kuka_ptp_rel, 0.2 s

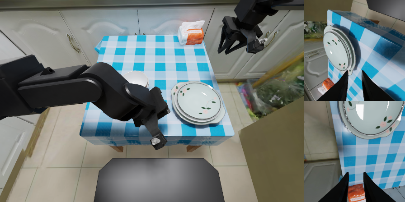R joints -97 41 112 -92 54 41 -56, 596 -217 169, 1 17 -99, 0 99 17, 25. L joints 56 -31 -79 125 0 -57 -35, 389 -8 114, 20 -58 -79, -27 74 -62, 23. Torso joints 200. Base. Camera 218 26 489, 49 1 -87, 0 -100 -1

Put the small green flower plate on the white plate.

R: GRIP(25.3)
L: PTP_REL {A1 0.15, A2 -0.75, A3 0.24, A4 1.19, A5 0.72, A6 -0.03, A7 -0.57}
L: GRIP(24.7)
